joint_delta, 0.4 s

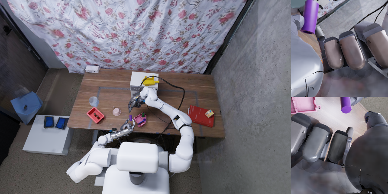R joints 1 -19 -62 -99 -8 -55 68, 436 127 206, -71 20 -68, -70 -12 70, 31, tips -63 -141 232, -63 -182 231, -25 -141 141, -5 -144 132, 11 -151 128. L joints 81 42 19 -94 161 49 40, 390 117 129, 97 -13 21, -21 -91 37, 18, tips -67 150 214, -69 181 219, -35 149 126, -21 153 116, -2 162 108. Camera -126 -21 1383, 52 2 -86, 7 -100 2

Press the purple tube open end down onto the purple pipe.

R502499497501498496500503t500500500i500501500 L498500498498502499498482t500500500m500500500
